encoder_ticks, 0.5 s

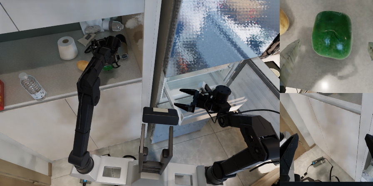R joints 14 88 -31 -43 56 -1, 278 -116 416, 31 94 -14, 91 -34 -23, 100. L joints -14 126 -132 59 25 -34, 491 274 401, 58 29 -76, 45 -89 0, 100. Camera -172 42 1098, 56 4 -83, 8 -100 1
2210,3051,1698,1558,2683,2031,100,1894,3481,548,2722,2334,1663,100

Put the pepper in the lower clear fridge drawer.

2210,3051,1698,1558,2683,2031,101,1919,3512,610,2628,2317,1687,101
